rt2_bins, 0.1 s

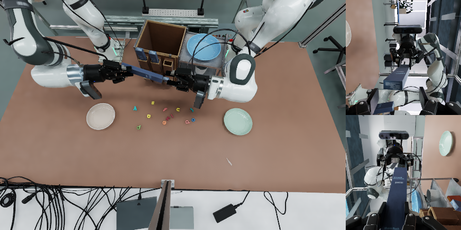R 472 -164 436, -17 98 -8, -1 -8 -100, 33. L 500 2 432, -21 -98 -5, 1 -5 100, 68. Camera 837 26 930, -32 0 -95, -2 100 1

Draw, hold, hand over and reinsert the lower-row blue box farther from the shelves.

0 128 128 127 131 127 128 159 128 127 128 125 128 129 60
